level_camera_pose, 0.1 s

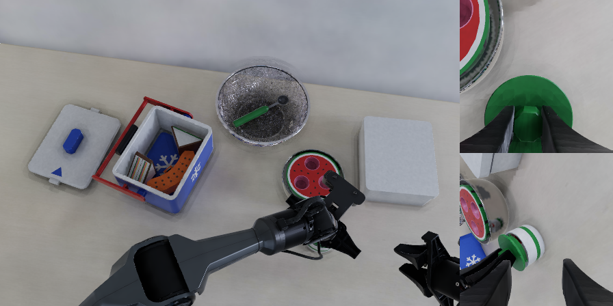R 327 851 220, -49 68 55, 32 72 -62, 40. L 194 894 294, 30 92 25, 73 -5 -68, 22. Camera 963, 0 89 46, 100 0 0
R582713305451568555532572438040 L548723324530592525573495432022

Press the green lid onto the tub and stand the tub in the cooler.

L547725323529592526573496431012
